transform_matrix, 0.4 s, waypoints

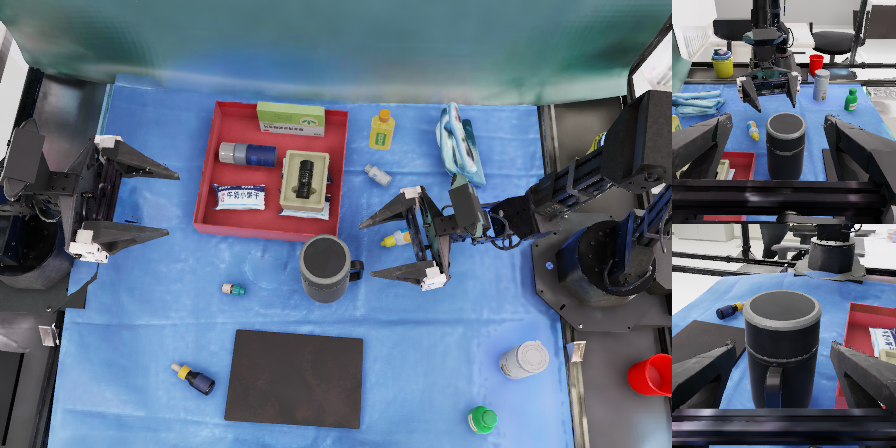R -7 -83 141, -24 97 -4, 97 24 2, 69. L -9 186 301, -3 -100 -6, -100 3 -1, 69. Camera -272 -29 942, 35 0 -94, 3 -100 1
right matrix: -0.024 0.972 -0.235 -0.007 0.034 0.236 0.971 -0.083 0.999 0.016 -0.039 0.141; gripper: 0.069
left matrix: -0.010 -1.000 -0.028 -0.009 -0.062 0.028 -0.998 0.186 0.998 -0.009 -0.062 0.301; gripper: 0.069

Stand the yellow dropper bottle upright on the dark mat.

right matrix: -0.283 0.958 -0.037 0.020 0.340 0.136 0.930 -0.102 0.897 0.251 -0.365 0.131
left matrix: -0.009 -1.000 -0.027 -0.009 -0.061 0.028 -0.998 0.186 0.998 -0.007 -0.061 0.301
